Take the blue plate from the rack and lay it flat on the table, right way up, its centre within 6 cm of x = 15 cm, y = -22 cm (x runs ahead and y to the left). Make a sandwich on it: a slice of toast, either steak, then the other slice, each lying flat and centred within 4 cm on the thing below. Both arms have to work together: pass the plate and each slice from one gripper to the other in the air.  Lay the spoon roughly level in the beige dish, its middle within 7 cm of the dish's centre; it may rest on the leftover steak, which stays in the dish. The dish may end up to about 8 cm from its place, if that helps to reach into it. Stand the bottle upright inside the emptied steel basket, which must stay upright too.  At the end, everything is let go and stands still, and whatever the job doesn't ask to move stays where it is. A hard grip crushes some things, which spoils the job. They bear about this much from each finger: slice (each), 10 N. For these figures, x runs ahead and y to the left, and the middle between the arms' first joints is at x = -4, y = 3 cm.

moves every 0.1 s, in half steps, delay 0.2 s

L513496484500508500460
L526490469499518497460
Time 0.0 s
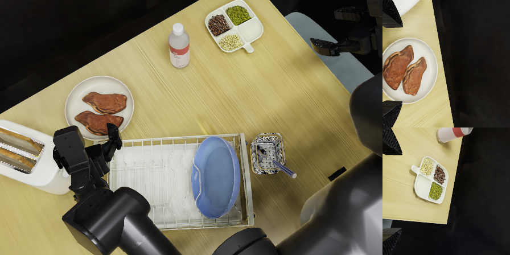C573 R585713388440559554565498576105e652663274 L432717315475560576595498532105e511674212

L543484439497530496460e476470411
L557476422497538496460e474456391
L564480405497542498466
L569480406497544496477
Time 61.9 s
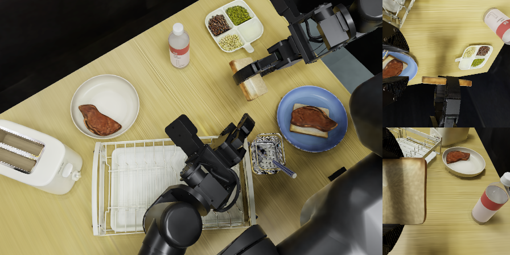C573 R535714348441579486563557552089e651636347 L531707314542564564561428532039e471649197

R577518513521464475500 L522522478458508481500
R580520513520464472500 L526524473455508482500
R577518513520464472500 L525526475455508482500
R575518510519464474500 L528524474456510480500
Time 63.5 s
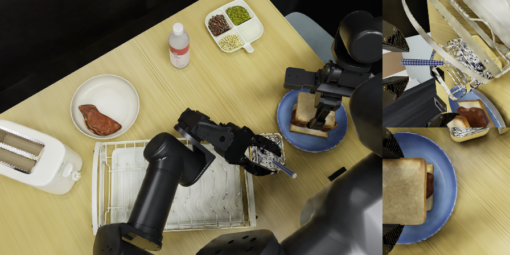C573 R588751337500600500519500598089e649641346 L550722293578558478548466581039e476663233

R500532496
R500520496
R502508497
R501502498500500500516
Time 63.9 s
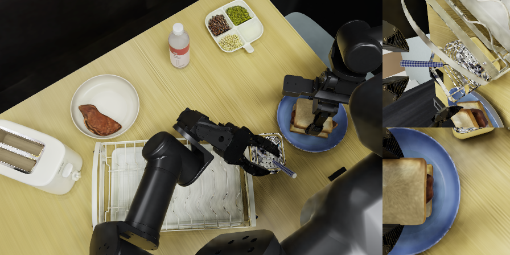C573 R588757336500600499519501598089e648643345 L550722293578559478548466581039e475662234

R501502498500500500516
R501502498500500500513
R501502498500500500506
hold
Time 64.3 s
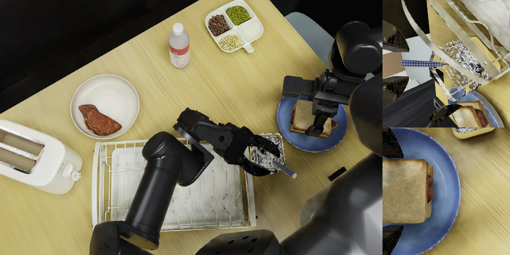C573 R588757336500600499519501598104e647644344 L550722293578558478548466581039e475662234

hold
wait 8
R500478500 L522512494500504500500
R500456500 L544524488500508500500
R497430517 L553528484501508498500
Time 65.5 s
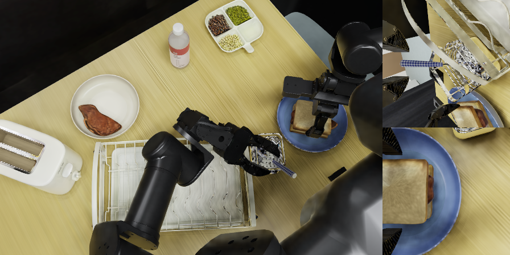C573 R589756335501600499519501598105e648642345 L551723293578559478548466581039e477663234

R495416525 L548530483500506500500
R494402543 L541530484
R495396554 L540526486
R493416553 L522516489
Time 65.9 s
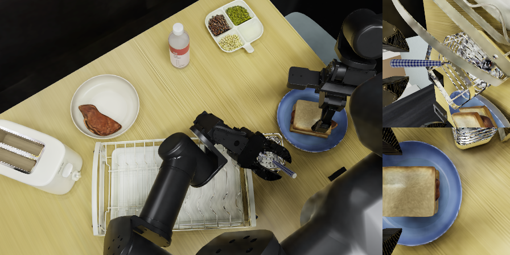C573 R589740337501600497519503598105e651637347 L560729291577559475552466578039e481665236

R494438540 L509506496
R498468520 L502502501500500500461e494496506
R497488514 L502500501500500500461e494496506
R500496504 L498500499500500500472
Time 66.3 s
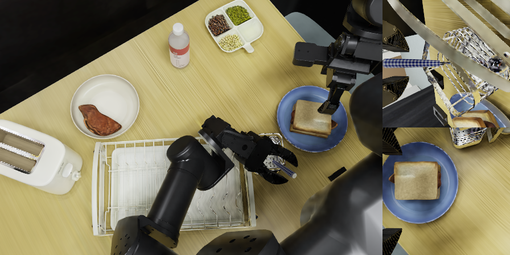C573 R588728344500600499519501598105e653630350 L563731289577559475552466579028e483666236

R500496504 L501500498500500500487
R500498504 L501500498500500500487
R500498504 L500500500500500500487
hold
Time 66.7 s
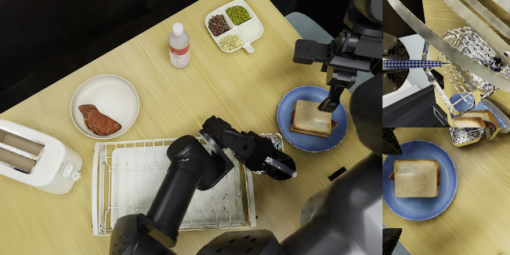C573 R588727345500600499519501598105e653630350 L563731289577559475552466579014e482666236

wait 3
L504480493
L508462486
L514442483
L514434483
L509408491
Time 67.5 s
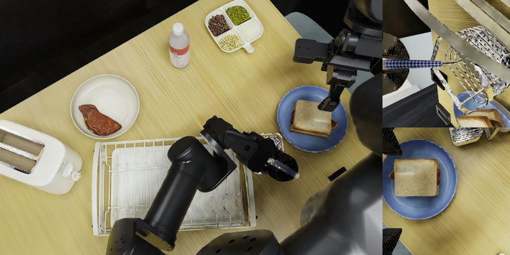C573 R588727345500600499519501598105e653630350 L564724287577559474552467579014e479665233

L505388496
Re498486508 L491378509504498500490
Re498484508 L478378515505496503490
L438430541508486511490e452460496
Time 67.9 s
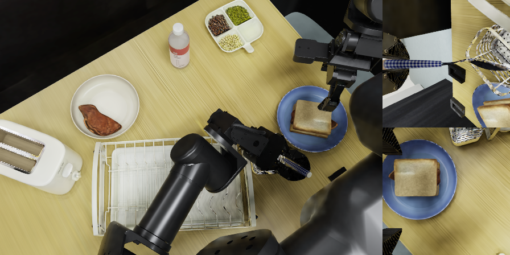C573 R588727345500600499519501598105e653629350 L565703286577559475551467580014e474661229

L406482562511476518490e452456487
L386516569511472522490
L391522568512474520490
L390528569512474520490
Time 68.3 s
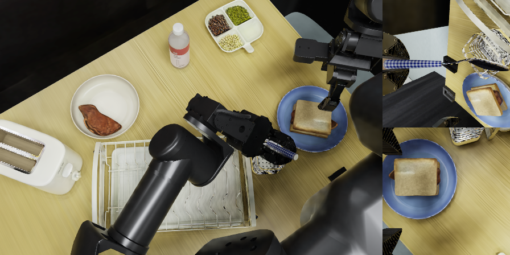C573 R588727345500600500519500598105e653628351 L548696296573568489543467584014e466654227

L389528568512472520490
L389526568510472519490
L389528568509472521490
Re499488506 L389528568509472521490e501500498
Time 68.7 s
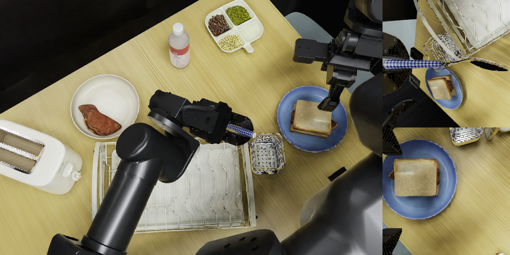C573 R588727345500600499519501598105e652628351 L526702310563577508530466589014e462649224

Re499488506 L388526566510472519490e504506500
R483490518503502506500 L392528566511472518490
R462482531505504512500 L393532564510472519490
R433470559507506520500 L396538563508474518490
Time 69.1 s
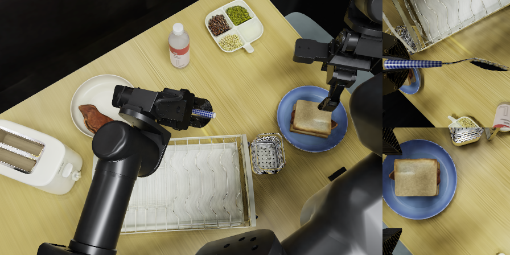C573 R587727346499600499519501598105e652626352 L502708324547585526517463591014e461649224

R409462577510508526500 L398544564508474518490
R397458587513510530500 L401556562508474518490
R394458583510508531500 L409566557507476516490
R386466576512508532500 L414578551506478515490e527530538
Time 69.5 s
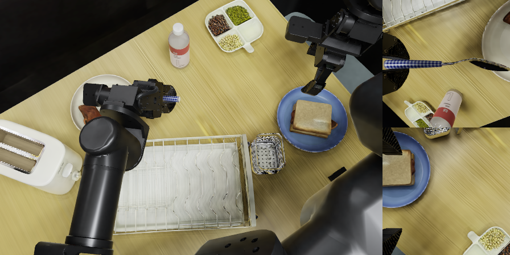C573 R571720359482598506525499597105e651625353 L480718338528588539505458591014e463650229

R379472570513510535500 L418584548506480515490e532530545
R373488551510510535500 L426588546507480513490
R374500542511510534500e463556493 L426590543507480513490
R370512524511510534500e455570486 L442578534504486509490
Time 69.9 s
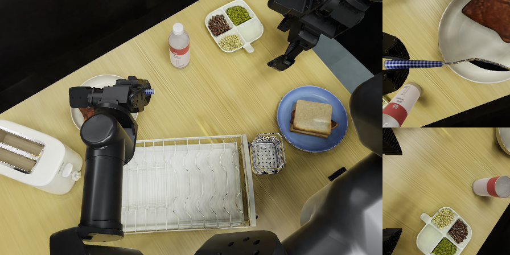C573 R547714374459590517532497595105e646629354 L462735348511587547496453588014e468655238

R365518512509510537500 L457566524501490507490
R370526508508508534500 L473550515500494504490
R375530503509508533500 L492542507
R401526497507506524500 L499536502
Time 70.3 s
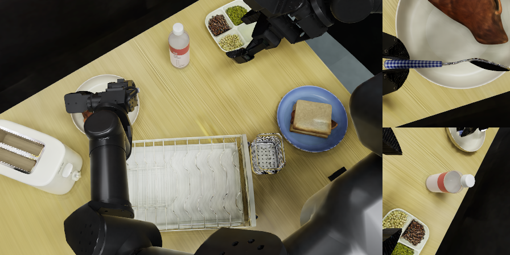C573 R519716380439574528540498591105e637642351 L453748354502587550491450586014e472656248

R429522492505502516500 L502534501
R462508499502500508500 L502520501
R485504494 L502506501
R495498497e497504496 L501504498e506508497
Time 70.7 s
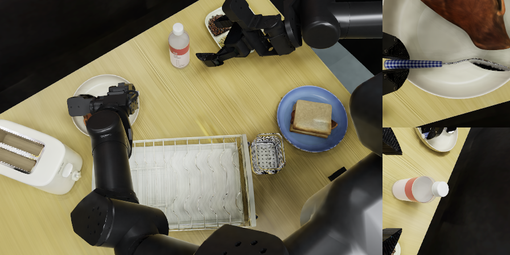C573 R505720380431565533544501590105e628650347 L452754355502587550491450586014e474657253

R493498496e497504496 L504504497e507508495
R491496495 L505506496
R491496495 L505504496
R495496497 L502504497
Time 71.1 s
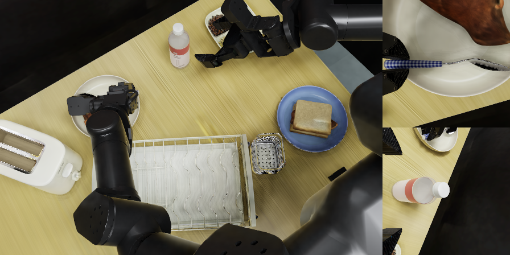C573 R505720381431565533544501590105e628651347 L452754355502586550491450586014e475657253

L502504497
hold
hold
hold
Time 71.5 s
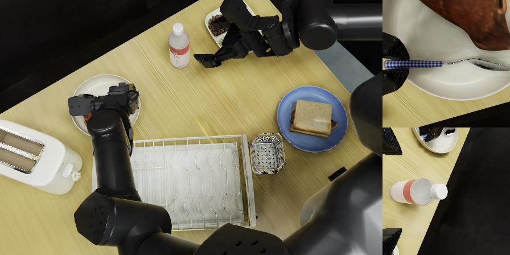C573 R504720380431564533544500590105e627651347 L453755355502587550491450586014e475657253

hold
hold
R483516509 L500500500502498501514
R465530517 L500500500502498501513
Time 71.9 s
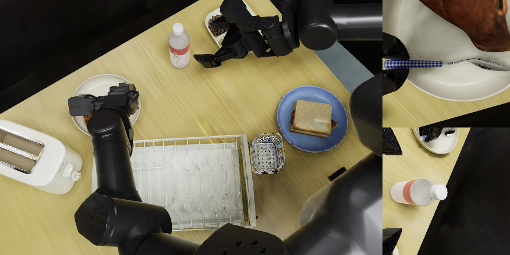C573 R504720380431564533543500590105e625652347 L453755354502587550491450586014e475657253

R452544524 L500498500500500500510
R447548530 L497492505
R454546529 L497474496
R460540526 L498460483
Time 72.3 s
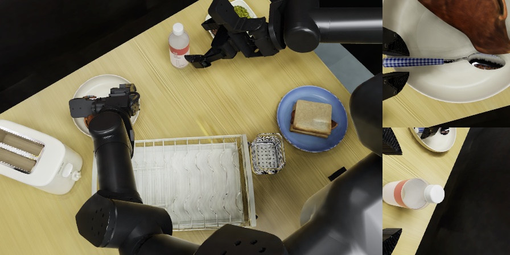C573 R494728384430564532543501590105e616654346 L453755354502587550491451587025e475658250

R467536523 L494440469
R468534521 L494426462
R484520516 L483412456
R498508508 L480402454
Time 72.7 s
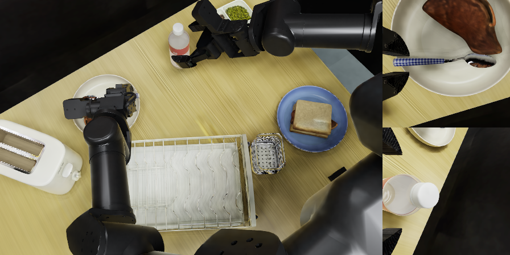C573 R486735388430564532543501590105e605655344 L451744348502587549491451587025e470657240

R504502505 L481420464
L489442475e494494458
R501500503500502500460 L498472487e503502479
R501500503500502500460 L499490497
